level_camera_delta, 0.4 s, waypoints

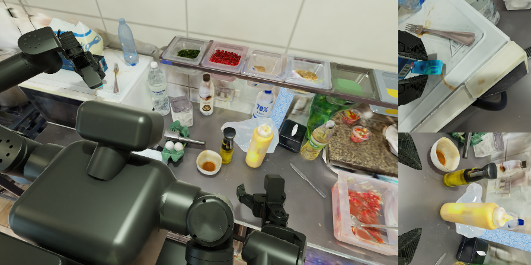R 212 769 371, 2 58 81, 100 1 -3, 95. L -444 627 790, -12 89 44, -85 13 -50, 26. Camera 959, 0 78 62, 100 0 0

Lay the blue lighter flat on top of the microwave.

L499513499499500500474
